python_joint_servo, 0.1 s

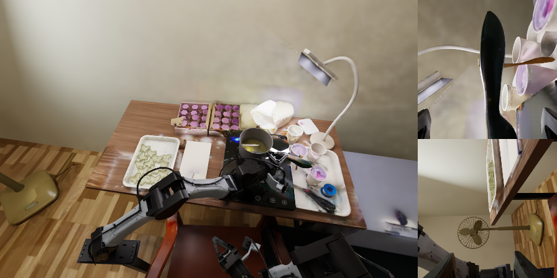R joints 109 119 37 69 70 100, 28 2 86, 77 63 -8, -3 -8 -100, 45. L joints -66 150 114 35 -4 83, 311 -254 160, 48 -88 0, -11 -6 -99, 88. Camera -126 22 847, 62 2 -78, 3 -100 0
right.servo_j([1.903, 2.079, 0.643, 1.213, 1.213, 1.742])
right.gripper.move(0.045)
left.servo_j([-1.147, 2.611, 1.993, 0.614, -0.073, 1.441])
left.gripper.move(0.088)

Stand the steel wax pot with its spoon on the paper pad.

right.servo_j([1.904, 2.061, 0.611, 1.193, 1.186, 1.756])
right.gripper.move(0.046)
left.servo_j([-1.135, 2.739, 2.257, 0.472, -0.065, 1.445])
left.gripper.move(0.083)
